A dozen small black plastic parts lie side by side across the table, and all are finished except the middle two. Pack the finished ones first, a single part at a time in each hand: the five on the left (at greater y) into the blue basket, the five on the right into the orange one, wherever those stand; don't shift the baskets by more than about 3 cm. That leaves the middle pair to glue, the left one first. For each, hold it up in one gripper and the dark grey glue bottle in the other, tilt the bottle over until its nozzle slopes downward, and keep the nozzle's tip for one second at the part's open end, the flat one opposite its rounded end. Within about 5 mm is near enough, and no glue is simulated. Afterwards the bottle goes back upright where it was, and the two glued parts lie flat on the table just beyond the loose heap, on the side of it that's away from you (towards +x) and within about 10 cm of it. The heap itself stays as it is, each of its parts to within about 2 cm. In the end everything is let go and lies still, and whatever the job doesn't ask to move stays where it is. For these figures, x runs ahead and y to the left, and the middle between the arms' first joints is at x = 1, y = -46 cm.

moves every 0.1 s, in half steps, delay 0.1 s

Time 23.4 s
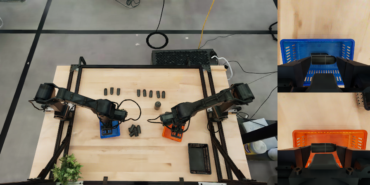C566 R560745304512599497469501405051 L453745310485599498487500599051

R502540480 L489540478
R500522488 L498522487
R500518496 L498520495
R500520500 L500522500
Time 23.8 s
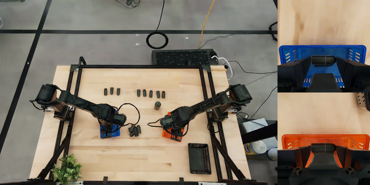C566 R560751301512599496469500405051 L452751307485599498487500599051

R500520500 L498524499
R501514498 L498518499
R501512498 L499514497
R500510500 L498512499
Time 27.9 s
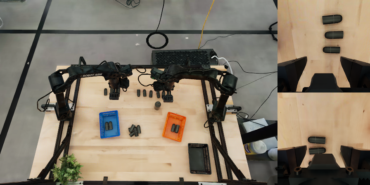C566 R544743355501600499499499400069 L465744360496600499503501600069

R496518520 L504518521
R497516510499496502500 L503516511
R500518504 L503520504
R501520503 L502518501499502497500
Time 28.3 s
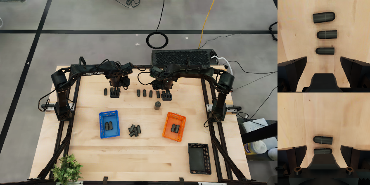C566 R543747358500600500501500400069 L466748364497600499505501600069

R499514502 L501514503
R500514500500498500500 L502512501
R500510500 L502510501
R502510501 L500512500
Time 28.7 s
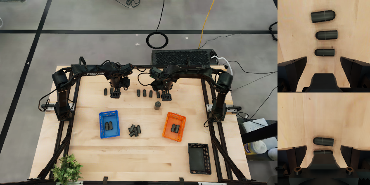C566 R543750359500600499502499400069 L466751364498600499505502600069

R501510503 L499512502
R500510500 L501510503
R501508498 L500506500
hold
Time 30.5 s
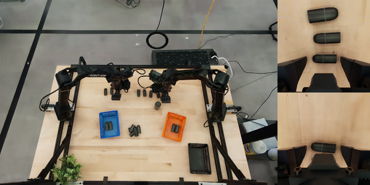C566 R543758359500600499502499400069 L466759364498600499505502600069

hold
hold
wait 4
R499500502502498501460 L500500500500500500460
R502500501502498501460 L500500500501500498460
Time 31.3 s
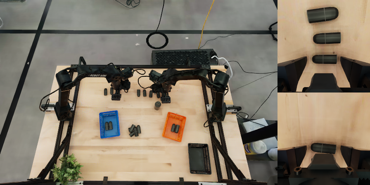C566 R543759359500600499502499400064 L466759364498600498505502600063

R500498500500500500460 L500500500501500498460
R500500500500500500460 L500500500500500500460
R499480497500500500460 L499480497499500502460
R502462492500500500460 L498462495500500500460
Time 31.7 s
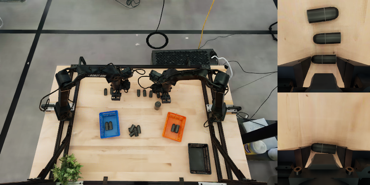C566 R543758359500600500503500400052 L466759365498600499505501600051

R501446473501506503490 L499442465501498498490
R504442452501510503490 L498432437500494496490
R506444432500516504490 L496436420499490497490
R509446422498518503490 L495444419499490497490
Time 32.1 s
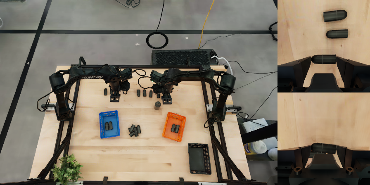C566 R543748352499600500499500400052 L466747356499600499503501600051

R508456424498516503490 L494460424499492497490
R508466431499514502490 L496468429499492497490
R507476433500512504490 L497480432499492497490
R508482431500512504490 L495486431499492497490
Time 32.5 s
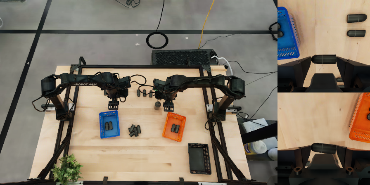C566 R545740338497600501489500401052 L465739342501600499498501600051

R508490429498514503490 L497496427499492497490
R506498428499514502490 L497502427499492497490
R507506430499514502490 L496508429499492497490
R506510428498514503490 L498514430499494497490
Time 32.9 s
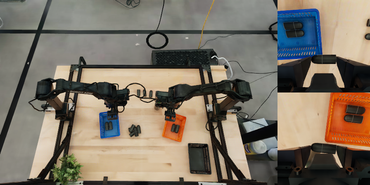C566 R546739324495600501480500402052 L465739327503600499493501600051

R507518430498514503490 L498522433499494497490
R506526432499514502490 L498528433499492497490
R504538443501508503490 L498538442
R504540456 L497542455
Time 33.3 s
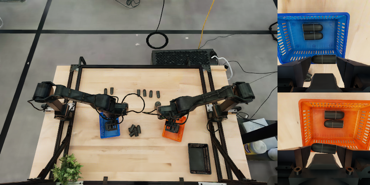C566 R548743310494600502471500404052 L464743314505600500488501599051

R502532471499502502490 L499532472
R499528486 L501530487
R498530495 L498530495
R499530497 L499530497
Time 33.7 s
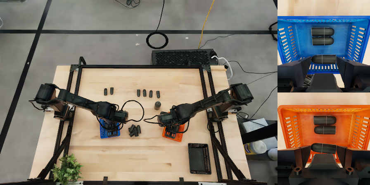C566 R548750305493600502469500405052 L464750309505600500487501599051

R499524497 L501524498
R499518497 L501518498
R501514498 L501514498
R501512498 L500512500
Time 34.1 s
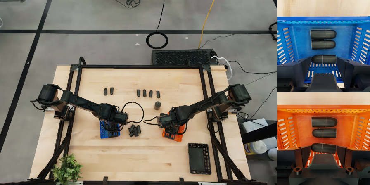C566 R548754305493600502470500405052 L464755309505600500487501599051

R501510498 L500512500
R498510499 L500510500
R499510497 L498510499
R500510500 L498510499
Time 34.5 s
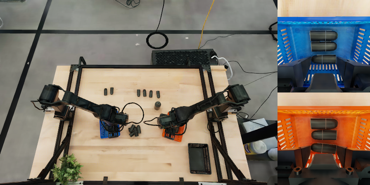C566 R548756305493600502470500405052 L464757309505600500487501599051

R500506500 L499508502
hold
hold
hold
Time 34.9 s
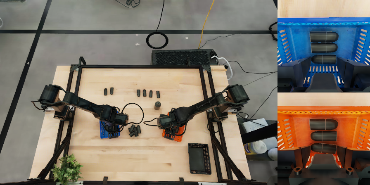C566 R548757305493600502470500405052 L464758309505600500487501599051

hold
R500500500500500500519 L501500498500500500520
R498500499500500500519 L500500500500500500520
R500500500500500500517 L500500500500500500517
hold
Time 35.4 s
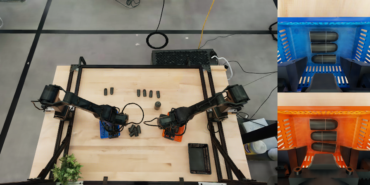C566 R548757305493600502470500405068 L464758309505600500487501599068

hold
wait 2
R500466504 L500470500
R499432506 L499442502
R490408534501496503500 L499428513
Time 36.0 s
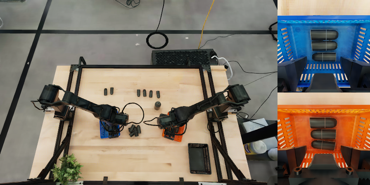C566 R548754305492600502469500405070 L464755309505600500487501599069

R489406560501490503500 L495432525
R481420572502488505500 L494440544500504500500
R482434574502488505500 L490444559502506501500
R483448568502488505500 L490460568501506503500
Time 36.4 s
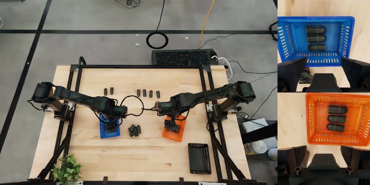C566 R545737316490600502475500403070 L463742315504600500488500599069

R486454563500490504500 L489474569
R485460560500488504500 L489488569501506503500
R485464560502486505500 L490496572
R483474564502484505500 L490504572501504503500
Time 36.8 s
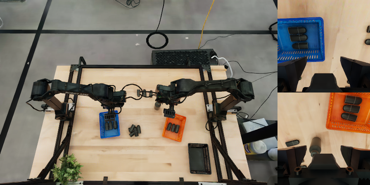C566 R541728329487599500482498402070 L461737329502600500491500600069

R481484567501484507500 L488508571501504503500
R481502567501484507500 L491510570499506502500
R483516568503484506500 L490512572499506502500
R483532559503484506500 L490512572501504503500
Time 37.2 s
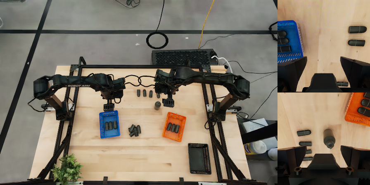C566 R538727342482598498493497400070 L459739343501600499495501600069

R484544553502484508500 L491512570502504501500
R485554547501484507500 L490512572502506501500
R486554545502484505500 L488516571
R491532525503490504500 L495510543
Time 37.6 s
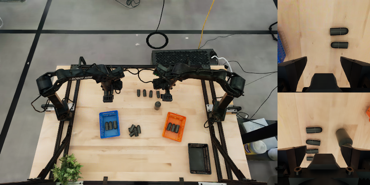C566 R535736353477597497504498400070 L456741356500600499498501600069

R494532519503492504500 L496518532501502503500
R493538517500492504500 L500524530
R494540519500492504500 L495528534499502502500
R496524511501494503500 L498516520
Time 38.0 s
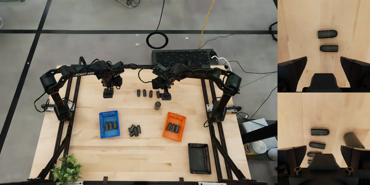C566 R534743357475597496511498401070 L455746364499600499499501600069

R498518503 L499514506
R499522502502496501500 L501518503
R501524503 L501518503500502500500
R499520502 L499516502
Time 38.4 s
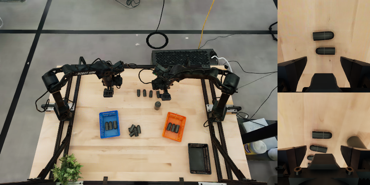C566 R534747358474596496514499401070 L455749365498600498500502600069

R499516502499498502500 L501512503
R500514500 L499510502
R500512500 L499508502
R500510500 L499508502
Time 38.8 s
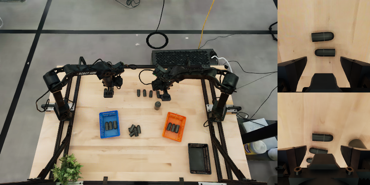C566 R534750358473596495515499401070 L455751366498600498501502600069

R499510502500498500500 L499508502
R499510502 L500508500
R500506500 L502504501
hold
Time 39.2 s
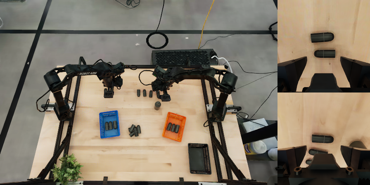C566 R533752358473596495516499401070 L455753366498600498501502600069

hold
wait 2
R500512500499500502500 L500510500
R500520500 L501520498
R501520503501500503500 L500520500
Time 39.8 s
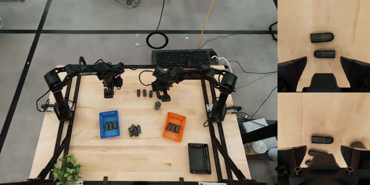C566 R533753358472596495516499401070 L455754366498600498501502600069

R501516503 L500514500
R500512500501500503500 L500512500
R500512500 L500512500
R500512500499500502500 L500510500
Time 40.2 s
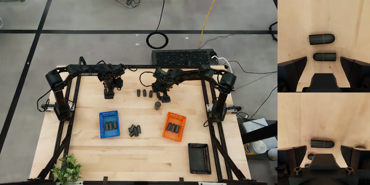C566 R534757358471595495516500401070 L455757366498600498501502600069

R499512502 L500510500
R500510500 L498510499
R500506500501500503500 L498508499
L499504497
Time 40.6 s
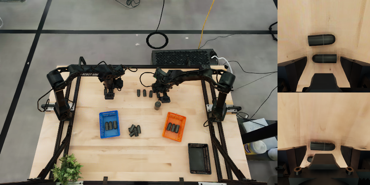C566 R534759358470595495516499401070 L455759366498600498501502600069

hold
hold
hold
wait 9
R499500502500500500460 L499500502502500501460
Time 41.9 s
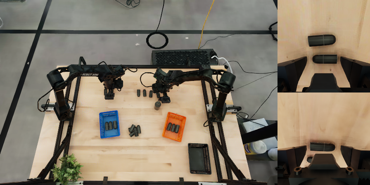C566 R533759358469595495516500401070 L455759366498600498501502600069

R500500500500500500460 L500500500500500500460
R500502500498500499460 L500500500500500500460
R500500500500500500460 L500500500500500500460
R502466501501502498460 L501480498500500500460
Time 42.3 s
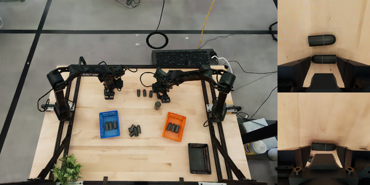C566 R533759358469595495516500401052 L455759366498600498501502600051

R502434497499502497460 L498462495500500500460
R507402488497508496490 L500444470
R513392477497512494490 L500438443500496500490
R522402453498516492490 L501436420500494500490
